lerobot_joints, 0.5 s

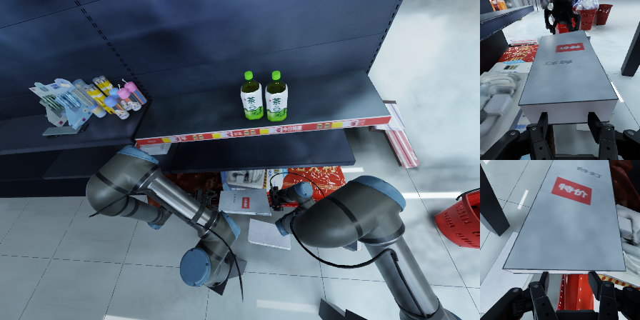R joints -39 -147 -108 8 116 -68, 420 184 450, -12 57 -81, 85 48 22, 61. L joints -13 -139 -124 -58 61 164, 309 488 447, 31 -79 -52, -94 -33 -6, 61. Camera 121 39 1493, 42 35 -84, 38 -90 -19
{"right_j1.pos": -39.4, "right_j2.pos": -147.3, "right_j3.pos": -107.8, "right_j4.pos": 8.2, "right_j5.pos": 116.1, "right_j6.pos": -67.8, "right_grip.pos": 70, "left_j1.pos": -12.6, "left_j2.pos": -139.3, "left_j3.pos": -124.0, "left_j4.pos": -58.5, "left_j5.pos": 61.0, "left_j6.pos": 163.6, "left_grip.pos": 69}

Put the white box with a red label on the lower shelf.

{"right_j1.pos": -39.4, "right_j2.pos": -142.9, "right_j3.pos": -95.9, "right_j4.pos": -6.0, "right_j5.pos": 122.2, "right_j6.pos": -66.5, "right_grip.pos": 69, "left_j1.pos": -14.9, "left_j2.pos": -131.4, "left_j3.pos": -111.5, "left_j4.pos": -80.2, "left_j5.pos": 59.1, "left_j6.pos": 162.1, "left_grip.pos": 68}
